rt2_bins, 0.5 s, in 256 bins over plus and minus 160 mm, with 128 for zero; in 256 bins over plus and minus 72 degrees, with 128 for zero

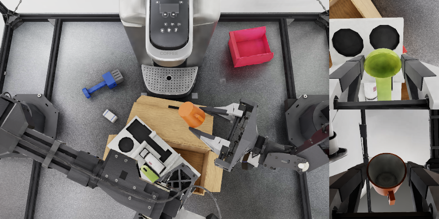R -35 -63 267, 42 89 -18, -90 43 0, 45. L -197 0 187, -1 -11 -99, -74 66 -6, 41. Camera -165 1 815, 27 2 -96, 1 -100 -2

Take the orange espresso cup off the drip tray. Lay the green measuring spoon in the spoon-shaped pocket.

0 128 128 128 128 128 128 136 128 128 108 132 126 128 146
